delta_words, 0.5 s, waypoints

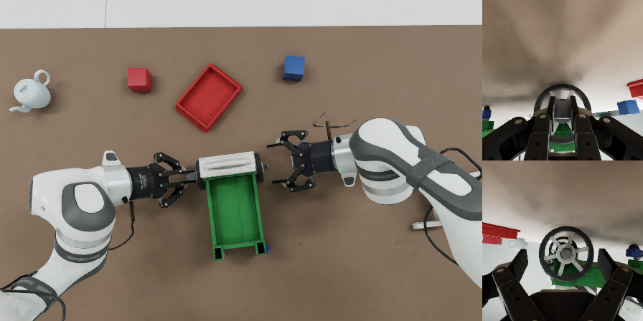R 70 830 86, -89 46 -8, 15 12 -98, 88. L -133 832 55, 76 63 14, -12 -8 99, 21. Camera 873, 0 99 12, 100 0 0

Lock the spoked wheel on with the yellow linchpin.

R right 75 up 29 near 10 tipaway 30 ccw 27 tipright 25 close 55 L close 21
